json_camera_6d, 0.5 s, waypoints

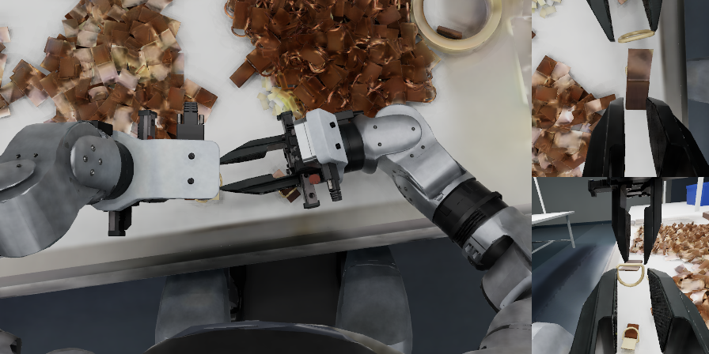R -37 -2 613, -97 21 -10, -22 -96 17, 20. L -90 5 615, 33 8 94, 0 100 -9, 14. Camera 715, -3 -8 -100
{"right": {"position": [-0.037, -0.002, 0.613], "rotation": [0.064, -0.188, -0.980, -0.223, -0.960, 0.169], "gripper": 0.020}, "left": {"position": [-0.090, 0.005, 0.615], "rotation": [0.945, -0.027, -0.326, -0.002, 0.996, -0.088], "gripper": 0.014}}

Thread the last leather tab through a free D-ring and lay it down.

{"right": {"position": [-0.037, 0.001, 0.614], "rotation": [0.059, -0.181, -0.982, -0.229, -0.960, 0.163], "gripper": 0.000}, "left": {"position": [-0.090, 0.004, 0.615], "rotation": [0.945, -0.026, -0.325, -0.003, 0.996, -0.088], "gripper": 0.000}}
